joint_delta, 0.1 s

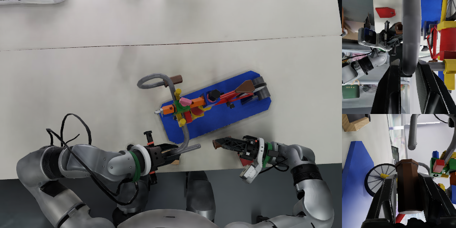R joints -34 -71 53 22 -71 -55 -71, 218 -125 104, 19 98 0, -1 0 100, 21. L joints -73 61 -30 -41 53 -64 -28, 188 -9 197, 23 -74 -64, 95 32 -2, 12. Camera 176 -7 862, 15 2 -99, 3 -100 -1

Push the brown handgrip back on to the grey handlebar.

R490546510528518474494479 L500500500500500500500488
